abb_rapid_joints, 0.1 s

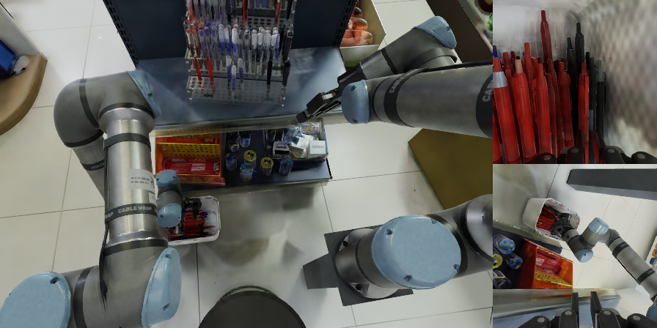R joints -87 -92 -140 -38 138 161, 353 -217 659, -4 75 -66, -36 61 71, 15. L joints -86 -181 -115 1 94 98, 245 211 75, -42 4 -91, -91 8 42, 13. Camera -21 -15 1250, 41 -6 -91, -15 -99 0
T_ROB_R: MoveAbsJ [-86.8,-91.6,-139.6,-38.4,138.4,161.4], vmax, fine, tool0;
T_ROB_R: g_MoveTo 15.0;
T_ROB_L: MoveAbsJ [-85.7,-180.7,-114.9,1.3,94.1,98.1], vmax, fine, tool0;
T_ROB_L: g_MoveTo 12.6;

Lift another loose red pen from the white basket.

T_ROB_R: g_MoveTo 15.6;
T_ROB_L: MoveAbsJ [-86.0,-182.3,-113.0,0.4,94.1,97.8], vmax, fine, tool0;
T_ROB_L: g_MoveTo 12.9;
